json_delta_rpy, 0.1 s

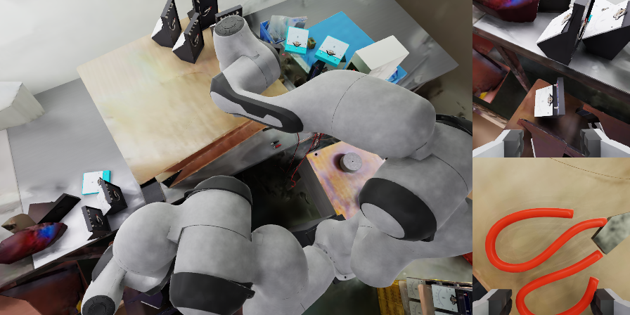R 558 -10 333, -4 -11 -99, 88 -48 2, 63. L 273 611 126, 37 20 -91, 47 -88 0, 46. Camera 157 209 1014, 30 -15 -94, -45 -89 0

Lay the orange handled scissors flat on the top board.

{"right": {"position": {"x": 2.4, "y": 0.7, "z": -4.8}, "grip": 0.78}, "left": {"grip": 0.60}}
